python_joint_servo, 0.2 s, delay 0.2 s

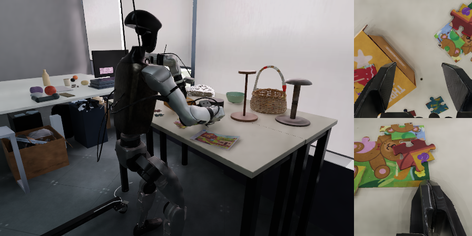R joints -35 -33 22 20 8 6 62, 306 -52 11, 19 82 -54, 98 -20 4, 0. L joints -96 59 -80 6 -78 67 -23, 330 130 98, 20 -22 -95, -77 -64 -1, 58. Camera -397 -835 400, 54 77 -33, 82 -58 0
right.servo_j([-0.602, -0.576, 0.381, 0.345, 0.136, 0.103, 1.074])
right.gripper.move(0.000)
left.servo_j([-1.672, 1.033, -1.400, 0.100, -1.362, 1.163, -0.410])
left.gripper.move(0.058)

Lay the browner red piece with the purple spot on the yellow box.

left.servo_j([-1.576, 0.951, -1.305, -0.043, -1.307, 1.070, -0.389])
